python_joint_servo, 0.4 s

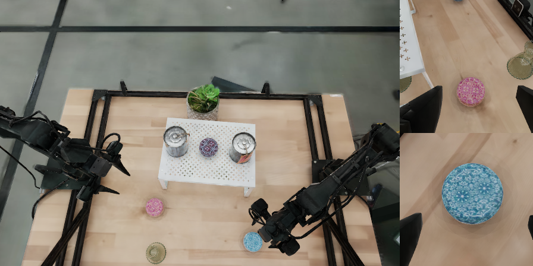R joints 38 87 51 -27 1 2, -210 -189 79, -27 36 -90, 81 59 -1, 79. L joints -22 39 49 -52 0 1, -91 256 240, -30 -68 -67, -92 40 0, 56. Camera -305 20 1041, 43 1 -90, 2 -100 0
right.servo_j([0.664, 1.525, 0.896, -0.472, 0.011, 0.042])
right.gripper.move(0.079)
left.servo_j([-0.384, 0.682, 0.851, -0.910, 0.002, 0.015])
left.gripper.move(0.056)

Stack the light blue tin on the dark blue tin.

right.servo_j([0.664, 1.631, 0.884, -0.351, 0.014, 0.042])
right.gripper.move(0.080)
